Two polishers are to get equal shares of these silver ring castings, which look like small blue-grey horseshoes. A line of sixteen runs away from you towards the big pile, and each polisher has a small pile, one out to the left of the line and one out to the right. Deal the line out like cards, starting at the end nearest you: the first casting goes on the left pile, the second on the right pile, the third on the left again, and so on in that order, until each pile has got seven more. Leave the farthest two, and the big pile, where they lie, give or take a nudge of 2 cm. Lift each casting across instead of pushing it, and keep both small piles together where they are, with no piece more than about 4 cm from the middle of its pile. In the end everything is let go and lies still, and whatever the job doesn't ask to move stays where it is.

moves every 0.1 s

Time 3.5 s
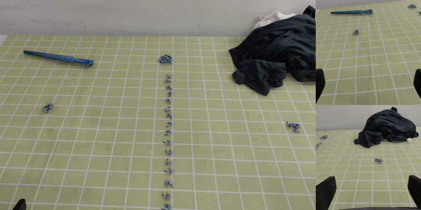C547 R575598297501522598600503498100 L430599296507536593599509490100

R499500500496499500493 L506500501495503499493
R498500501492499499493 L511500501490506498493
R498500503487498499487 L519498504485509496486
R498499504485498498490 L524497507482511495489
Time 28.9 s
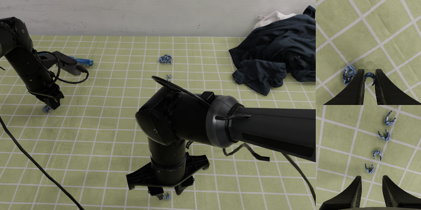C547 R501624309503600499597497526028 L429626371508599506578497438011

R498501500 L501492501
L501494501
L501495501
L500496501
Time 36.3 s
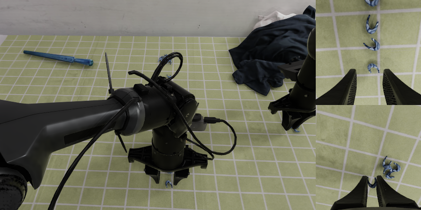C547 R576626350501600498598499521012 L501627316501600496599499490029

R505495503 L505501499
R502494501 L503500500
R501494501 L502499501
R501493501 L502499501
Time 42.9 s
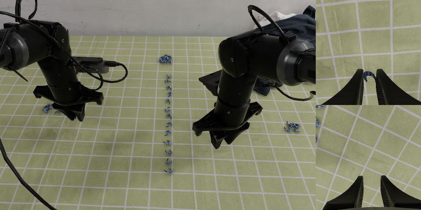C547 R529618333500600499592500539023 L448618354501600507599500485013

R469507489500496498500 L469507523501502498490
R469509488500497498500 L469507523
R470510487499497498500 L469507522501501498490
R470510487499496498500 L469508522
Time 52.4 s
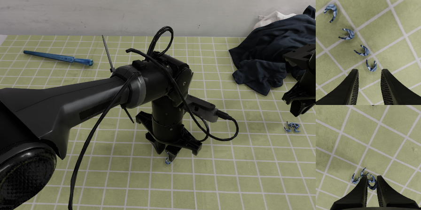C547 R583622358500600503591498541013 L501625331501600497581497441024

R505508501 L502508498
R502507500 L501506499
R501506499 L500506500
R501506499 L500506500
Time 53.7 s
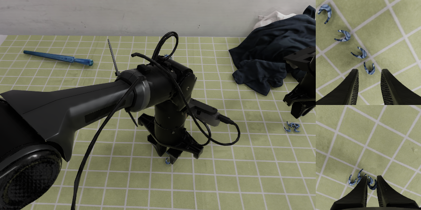C547 R583624359499600502591500541012 L502626331500600498580499440024

R500505500 L500511499499500501500
R500507500 L500514499
R500508499 L499515499498500501500
R500509499 L499512499
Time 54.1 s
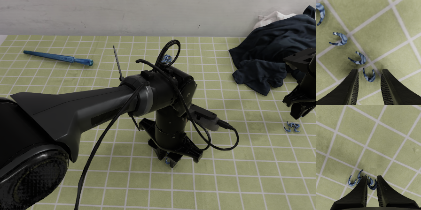C547 R583625358499600502591500541012 L502631331499600497580499440024

R500509499 L499509500
R500508500 L499505500
R500507500 L499504500
R500505499 L499504500
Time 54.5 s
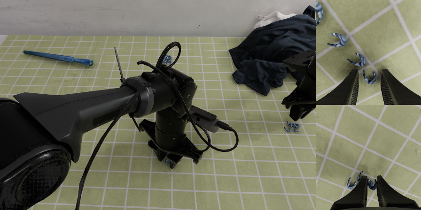C547 R583626358499600501591500541012 L502631331499600496580499440024

R500504499 L499504500
R500504499501500500514 L499504500499500501476
R500503499501500500512 L499504500499500501476
R500502500501500500509 L499504500499500501488
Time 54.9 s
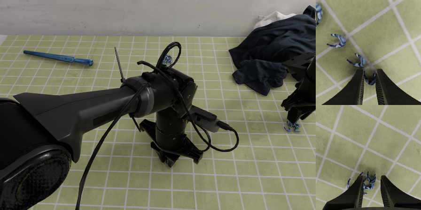C547 R583628358499600502591500541023 L502631331499600497580499440013

L499504499499500501488
L499504499499500500488
L499503500
R500487500 L499487499501500499490
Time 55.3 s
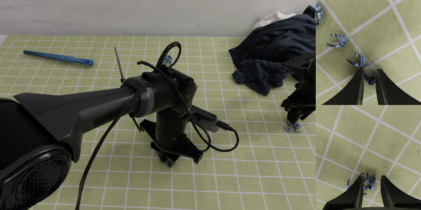C547 R583628358499600502591500541024 L502631331499600497580499440013

R500476500502500501500 L498470500503500498490
R500478500 L498472500
R500485500 L499475500
R500493500 L499481500
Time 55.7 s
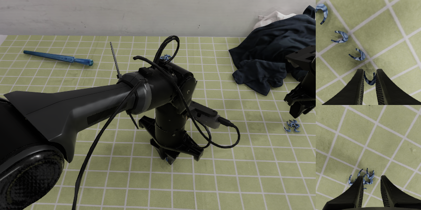C547 R583623359499600505591499541024 L502628330500600498580499440013

R500496499 L500485501
R500496499 L500488501
R500496499 L500493501
R500496500 L500496501
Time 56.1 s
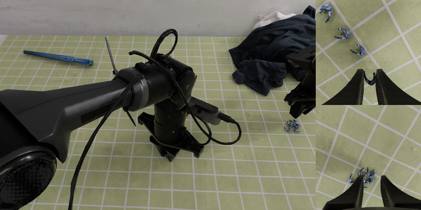C547 R583623358499600504591500541024 L502625330501600499580499440013

R500497500 L500498501
hold
hold
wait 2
R491499498 L491498504500498500490
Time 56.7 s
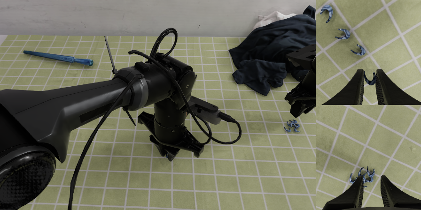C547 R583622358499600504591500541024 L502624330501600499580499440013

R483497495500499500500 L482496508500496500490
R471496491500497500500 L470495513500494500490
R462497488499496500500 L462497515500492500490
R459498487499496500500 L458499515500492500490
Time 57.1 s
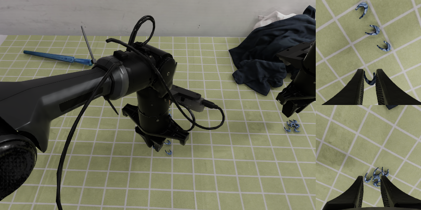C547 R575620356498600505590500544024 L493621335501600500585499447013

R459499486499496499500 L458500515500492500490
R460500486499496499500 L460500516500493500490
R460501486499496499500 L461501517501493499490
R461502487499496499500 L461501517501493499490
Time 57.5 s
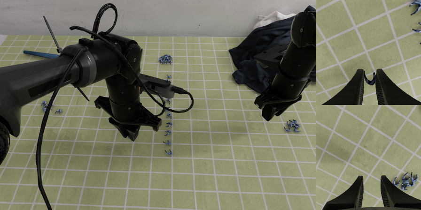C547 R561618353497600503587501549024 L479620341501600500590499456013

R462502487500496499500 L461502516501492499490
R463502487500496499500 L461502516501492499490
R463502487500496499500 L461502516501492499490
R463503488500496498500 L461502517501492499490
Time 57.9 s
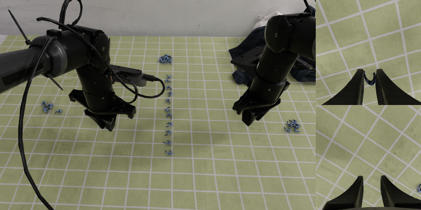C547 R549618349497600503585501553024 L466619348501600502594500466013

R462504488500496498500 L461503517501492499490
R462504488500496498500 L462503517501492499490
R462505488500496499500 L463503518501492499490
R462505489500496499500 L463505519501492499490
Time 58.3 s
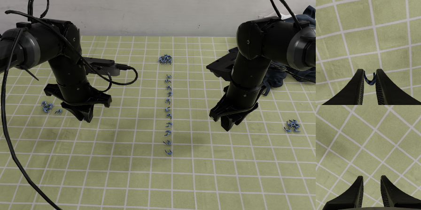C547 R536617345497600503582501557024 L453618353501600504597500476013

R463507489500496498500 L463507519501492499490
R462509488500496498500 L462507518500493499490
R462510488500496498500 L462507518500493499490
R462511488500496498500 L462508517500492499490
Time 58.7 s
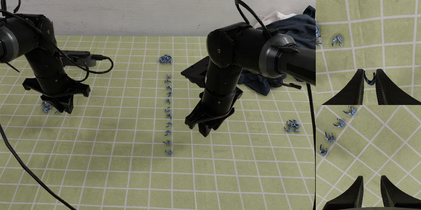C547 R523618342497600504579500561024 L439619361501600506599500486013

R463511489500496498500 L463509516500492498490
R466512489499496498500 L465510515499492498490
R470513489499496498500 L469510513499494498490
R476512491499497498500 L476509510499495499490
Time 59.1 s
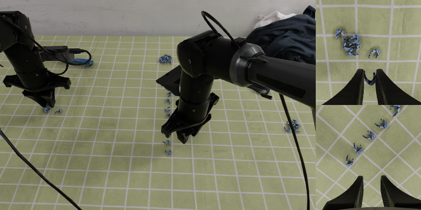C547 R511620339496600504576500565024 L427620366500600507600500496013

R481513492499498498500 L482509508499496499490
R484512494 L486509507499497498490
R487511495500499498500 L488509505499497498490
R490510496 L490509504
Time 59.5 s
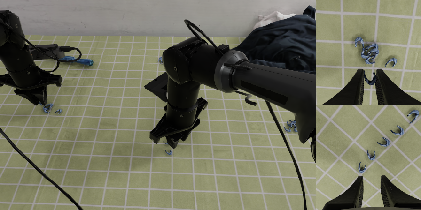C547 R506622338496600503575501566024 L422621369500600508600500500013

R492510496500498498500 L493508503499499499490
R492510497 L495508503499499499490
R492510497 L495509503
R493511497 L494509503499499499490
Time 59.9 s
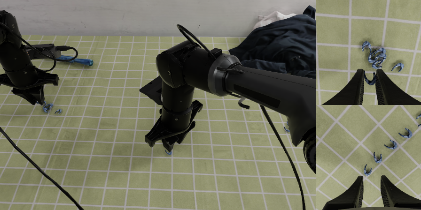C547 R504623337497600503574501567024 L419622370500600508600500502013

R494510498 L494509502
R496509499 L497508501
R498507499 L499507500
R499506499 L501506500
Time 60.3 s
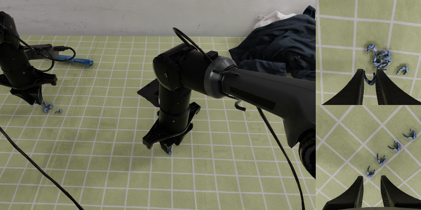C547 R503624336497600502574501567024 L418623371500600508600500503013

R499506500 L501506499
R499506500 L501506499
R499505500 L501506499
R499504500 L501505499
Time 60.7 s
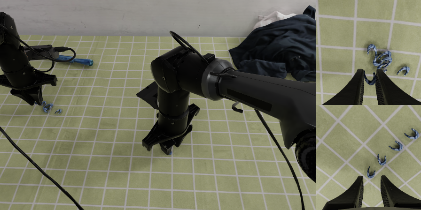C547 R503626336499600502574500567024 L418623370500600507600500503013

R499501501 L501504499
R499500501 L501502500
hold
hold
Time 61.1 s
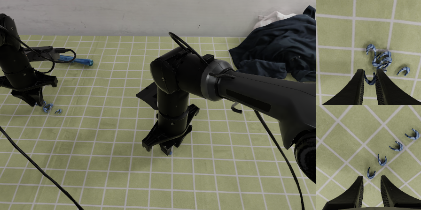C547 R503626336499600503574499567024 L418624370501600507600499502013

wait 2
R499506500499499499500 L500502500
R499511501 L500505500
R500514500498499498500 L500507500
R500515500 L500509499
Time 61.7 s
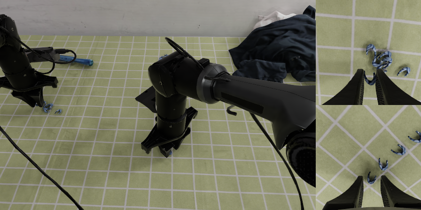C547 R503629336500600501574499567024 L418625370501600506600499502013

R500511500499500498500 L500509499
R500508500 L500509500
R500504500 L500507500
R500504499 L500506501
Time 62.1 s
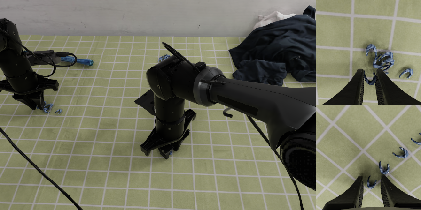C547 R503631336501600501574499567024 L418627370501600506600499502013

R500504499 L500505501
R501504499 L500504501
R501504499499500500476 L500503500501499500514
R501504499499500500476 L500502500501499500512
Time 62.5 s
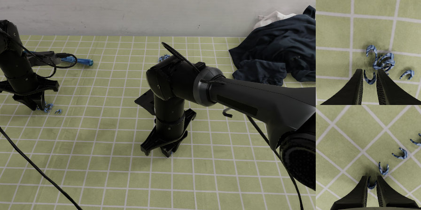C547 R502631337501600502574498568012 L418628370501600506600499503019

R501504498499500499488 L500502500501499500509
R501503498499500499488
R501503499499500500488
R501503499
